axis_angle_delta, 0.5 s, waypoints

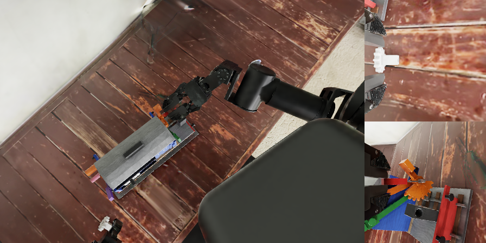R 379 -111 176, 34 67 -66, -93 16 -32, 11. L 271 327 67, 28 2 -96, -9 100 0, 45. Camera 180 48 953, 18 -20 -96, -75 -66 0

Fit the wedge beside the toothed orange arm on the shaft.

right position: 0.4 0.0 -0.9; rotation: 0.43 -0.90 0.06 0.2; gripper: 0.0
left position: 0.0 0.0 0.0; gripper: 4.6
